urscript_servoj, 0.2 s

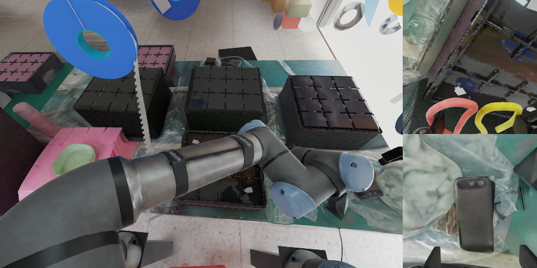R joints -113 -88 -114 -68 90 148, 363 -623 181, 0 0 -100, -16 99 0, 87. L joints -147 -114 -91 -67 128 93, 369 -169 182, 50 37 -79, -52 85 7, 78. Camera 76 -1 764, 53 9 -84, 8 -100 -5
servoj([-1.9654, -1.5361, -1.9921, -1.1825, 1.5717, 2.5871]) # right
rq_move(2) # right
servoj([-2.5599, -1.9876, -1.5865, -1.1729, 2.2364, 1.6172]) # left
rq_move(29) # left

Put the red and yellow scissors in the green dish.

rq_move(0) # right
servoj([-2.5531, -1.9333, -1.6355, -1.1868, 2.2370, 1.6064]) # left
rq_move(145) # left
